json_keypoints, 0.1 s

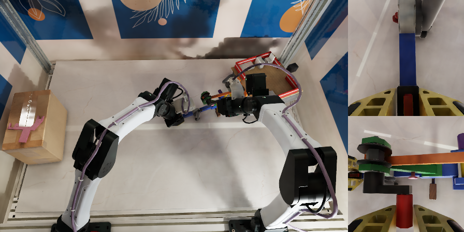R 424 -202 128, 44 47 -76, 34 -88 -34, 14. L 424 -45 42, 19 -47 -86, -93 -36 0, 18. Camera -37 -10 905, 48 -1 -88, -2 -100 0
{"right": {"points": [370.7, -258.7, 219.2, 418.2, -187.3, 133.5, 429.8, -217.3, 121.8]}, "left": {"points": [402.0, 12.1, 145.2, 406.6, -51.7, 41.9, 441.9, -38.0, 41.9]}}

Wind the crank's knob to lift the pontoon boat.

{"right": {"points": [370.6, -254.6, 208.7, 419.1, -188.6, 120.3, 425.8, -206.1, 113.3]}, "left": {"points": [401.9, 12.0, 145.1, 411.8, -49.7, 41.9, 436.4, -40.2, 41.9]}}
